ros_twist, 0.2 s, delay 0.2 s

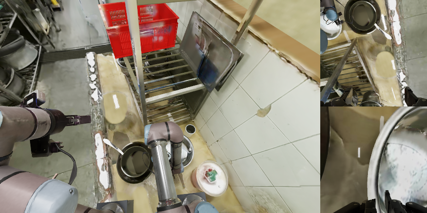R 350 -128 100, 11 -29 -95, 34 -89 31, 19. L 377 276 972, 49 -2 -87, 1 100 -1, 88. Camera 133 -9 1432, 53 -8 -85, -8 -100 4

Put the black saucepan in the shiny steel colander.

right_twist: {linear: {x: -0.004, y: 0.013, z: 0.049}, angular: {x: 0.00, y: 0.00, z: 0.00}}
right_gripper: {position: 0.019}
left_twist: {linear: {x: 0.000, y: 0.000, z: 0.000}, angular: {x: 0.00, y: 0.00, z: 0.00}}
left_gripper: {position: 0.088}
